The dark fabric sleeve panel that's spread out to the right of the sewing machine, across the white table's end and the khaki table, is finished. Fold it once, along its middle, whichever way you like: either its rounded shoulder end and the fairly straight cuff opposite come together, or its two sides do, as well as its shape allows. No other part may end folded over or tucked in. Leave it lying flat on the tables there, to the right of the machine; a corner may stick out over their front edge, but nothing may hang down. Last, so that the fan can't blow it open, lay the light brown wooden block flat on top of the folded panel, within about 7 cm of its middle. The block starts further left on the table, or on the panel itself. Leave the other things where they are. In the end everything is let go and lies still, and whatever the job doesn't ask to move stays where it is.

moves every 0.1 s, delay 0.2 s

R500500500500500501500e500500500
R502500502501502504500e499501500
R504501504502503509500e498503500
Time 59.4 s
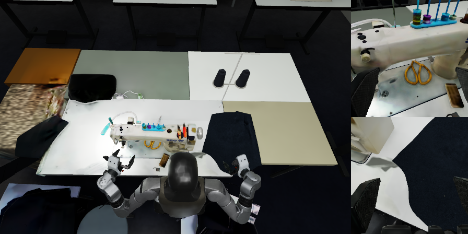C561 R580743318466559574593508536082e580736251 L444723320537527589593497462082e443739257

R505501506504505515500e497504500
R508501508506508520500e496505500
R511500509507510524500e495506500
R516500510509513527500e494507501
R521501511510516530500e494508501
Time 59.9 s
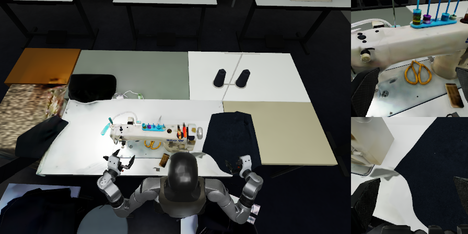C561 R583744320463546581592527528082e578738251 L444723320537527589593497462082e443739257

R527503510511520533500e493508500
R533506508511523534500e493508501
R540510504511526536500e492509501
R545515499510529536500e492509502
R549522493509532536500e492508501
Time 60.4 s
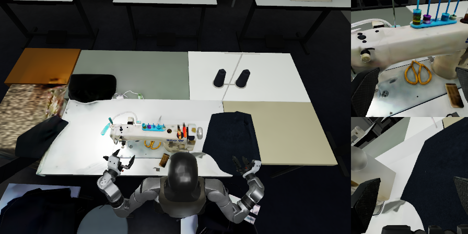C561 R596748323476517596575566507082e575741252 L444723320537527589593497462082e443739257

R550530487507533535500e491508501
R549537481505534534500e492507502
R545543475503533532500e492507502
R538546470501532530500e492506501
R531546468500529527500e493505501
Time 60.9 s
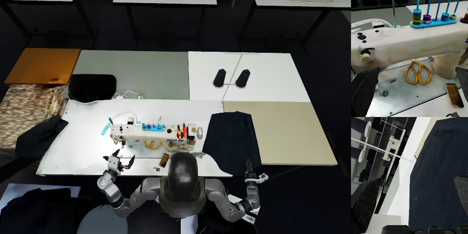C561 R617764317520508598530595486082e571745253 L444723320537527589593497462082e443739257

R523543468499526524500e494505501
R516537472498521519500e495504501
R510529477498516515500e496503500
R506517486499510509500e498501500
R504506493500505504500e499500500
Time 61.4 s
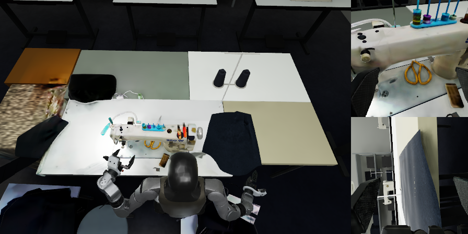C561 R625783304549523584489597480082e569747254 L444723320537527589593497462082e443739257

R502500498
R501498500
R501497500
R501497500
R502496501
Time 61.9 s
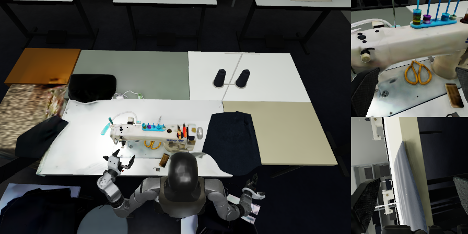C561 R626786302552526582484597480082e568748254 L444723320537527589593497462082e443739257

R501496501
R501497501
R501497501
hold
hold
R501500505501499499487
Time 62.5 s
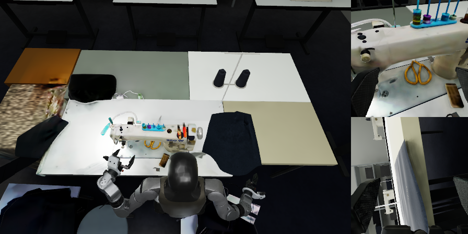C561 R626785302552525582485597480082e569748254 L444723320537527589593497462082e443739257

R500502511502498499487
R500504515501497499492
R498506511500497500500
R498505510499497500486
R498505511500497500487e503504513
R498504513500496500493e503504515
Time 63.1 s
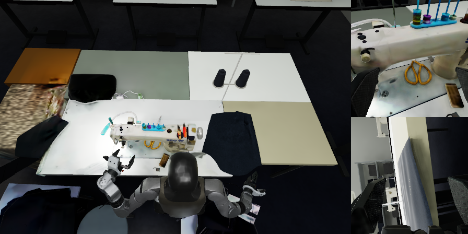C561 R627785307550521584487598483064e571748258 L444723320537527589593497462082e443739257

R499505510500497500500
R498505506
R498503507499498500488
R498502508499498500488
R498503509499497500493
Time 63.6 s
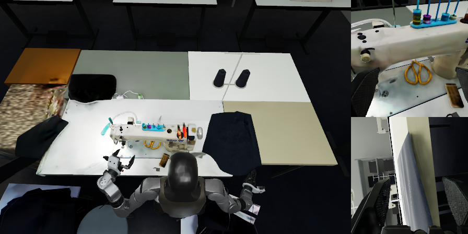C561 R627785311548520586488598484052e572749262 L444723320537527589593497462082e443739257

R498503509
R497504508
R497503508
R497504507500498500500
R497504507500498500488
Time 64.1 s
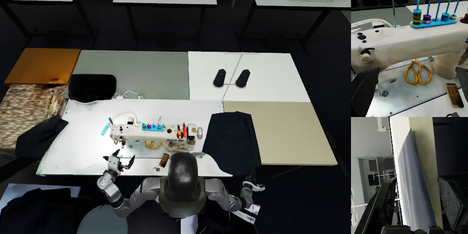C561 R627785314547520586489598484045e574749263 L444723320537527589593497462082e443739257

R497504507499498500488
R497502507499498500493
R497502508
R497502509
R497502509
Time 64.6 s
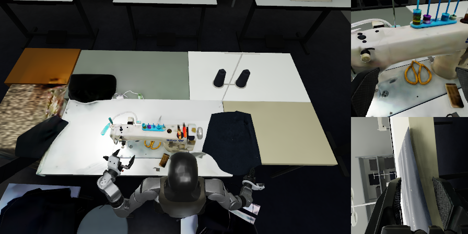C561 R627786315546519587489598484034e574748265 L444723320537527589593497462082e443739257

R498503508499498500500
R498503508
R497503506500498500466
R497502504500498500466
R497501504499498500480
